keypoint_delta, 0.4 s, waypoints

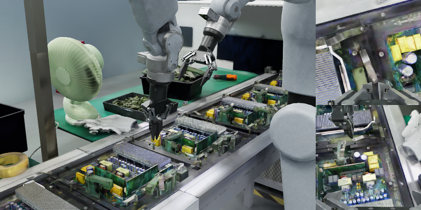R 103 291 1130, -44 82 -36, -64 -1 77, 102. L -10 409 959, -7 99 10, 82 0 58, 10. Camera 449, 0 31 95, 100 0 0

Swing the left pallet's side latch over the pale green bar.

R500500500503500496497500503 L475515541509502472522502489
